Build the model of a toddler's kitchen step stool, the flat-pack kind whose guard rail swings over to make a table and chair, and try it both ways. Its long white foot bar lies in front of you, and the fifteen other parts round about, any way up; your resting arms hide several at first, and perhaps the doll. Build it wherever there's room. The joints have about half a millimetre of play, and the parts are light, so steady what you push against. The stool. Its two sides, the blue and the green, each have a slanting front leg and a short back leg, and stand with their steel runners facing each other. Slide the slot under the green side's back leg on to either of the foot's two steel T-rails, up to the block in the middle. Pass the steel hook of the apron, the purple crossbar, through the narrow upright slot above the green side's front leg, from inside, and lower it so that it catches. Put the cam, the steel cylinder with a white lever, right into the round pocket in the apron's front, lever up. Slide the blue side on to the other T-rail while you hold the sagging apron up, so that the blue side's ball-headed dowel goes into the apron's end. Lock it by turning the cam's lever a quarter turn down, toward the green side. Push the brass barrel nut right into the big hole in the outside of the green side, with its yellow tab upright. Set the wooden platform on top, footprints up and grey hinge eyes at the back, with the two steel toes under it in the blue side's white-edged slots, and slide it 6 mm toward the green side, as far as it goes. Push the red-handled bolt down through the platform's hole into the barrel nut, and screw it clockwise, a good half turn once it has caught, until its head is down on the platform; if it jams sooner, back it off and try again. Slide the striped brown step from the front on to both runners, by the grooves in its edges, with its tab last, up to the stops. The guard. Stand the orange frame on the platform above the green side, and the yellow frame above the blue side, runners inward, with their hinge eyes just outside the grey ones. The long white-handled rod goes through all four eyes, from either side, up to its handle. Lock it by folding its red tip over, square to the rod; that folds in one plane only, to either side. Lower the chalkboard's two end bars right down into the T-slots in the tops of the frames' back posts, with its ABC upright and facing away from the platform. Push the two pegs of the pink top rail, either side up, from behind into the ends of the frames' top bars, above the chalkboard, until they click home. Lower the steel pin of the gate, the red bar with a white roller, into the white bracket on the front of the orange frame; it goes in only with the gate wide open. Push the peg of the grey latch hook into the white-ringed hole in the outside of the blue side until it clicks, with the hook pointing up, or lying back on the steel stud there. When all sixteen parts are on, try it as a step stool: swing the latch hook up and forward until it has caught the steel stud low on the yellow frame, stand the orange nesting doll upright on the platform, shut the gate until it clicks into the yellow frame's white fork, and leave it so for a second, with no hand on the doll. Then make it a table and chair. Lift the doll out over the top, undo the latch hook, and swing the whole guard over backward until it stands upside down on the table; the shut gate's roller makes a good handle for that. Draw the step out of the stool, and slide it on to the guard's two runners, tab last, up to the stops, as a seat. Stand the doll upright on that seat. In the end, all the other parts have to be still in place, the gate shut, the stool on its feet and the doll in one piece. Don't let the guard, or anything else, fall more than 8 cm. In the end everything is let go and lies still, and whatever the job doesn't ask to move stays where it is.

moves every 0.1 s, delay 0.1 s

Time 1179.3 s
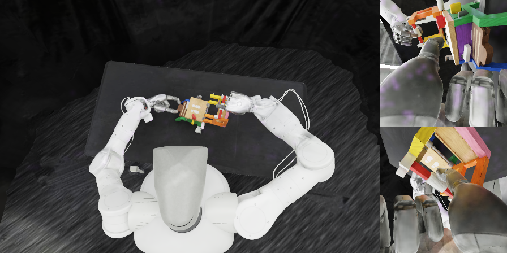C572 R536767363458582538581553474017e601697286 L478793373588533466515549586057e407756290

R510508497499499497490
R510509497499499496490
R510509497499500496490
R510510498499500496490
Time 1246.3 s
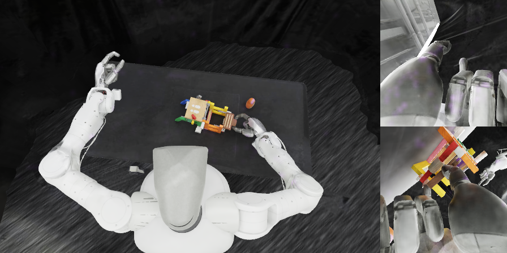C572 R558807354419554523471498404037e606737261 L420726404580485559444518581032e377718283

R496500500
R496500500
R496500501
R496500500
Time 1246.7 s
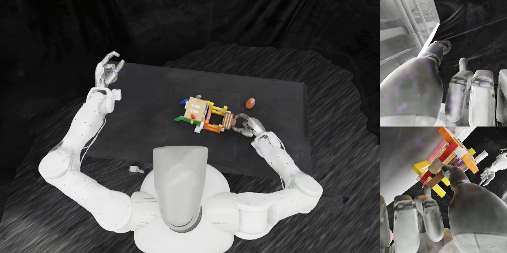C572 R557807355419555523471498404037e605738262 L420726404580485559444518581032e377718283

R497500500e499504496
R497500500e499504496
R498500499
hold
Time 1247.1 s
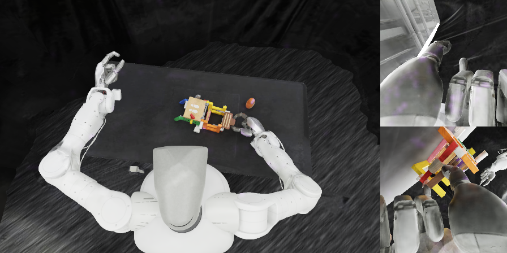C572 R556807355419555523471498404037e605739261 L420726404580485559444518581032e377718283

hold
hold
R500500499
R502500499501500499490
R503500499
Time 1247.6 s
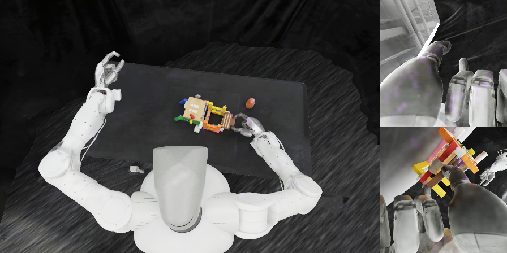C572 R556807354420555523472499404037e605739261 L420726404580485559444518581032e377718283

R504500499
R504500499501500499490
R503500500
hold
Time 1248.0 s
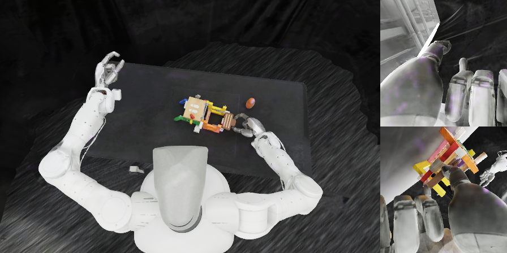C572 R557807354420556524472500404037e605738260 L420726404580485559444518581032e377718283

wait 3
R500500500
R499501500501500500490
hold
hold
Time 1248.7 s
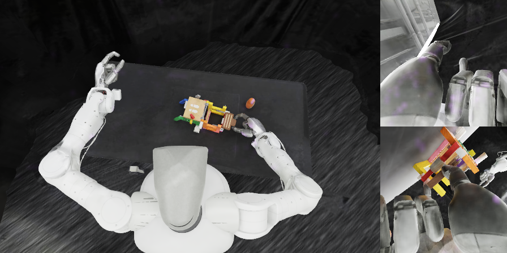C572 R557807354420555524472501404037e605739260 L420726404580485559444518581032e377718283

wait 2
R500500500
R499499500
R498499501
R497500501
R498500501
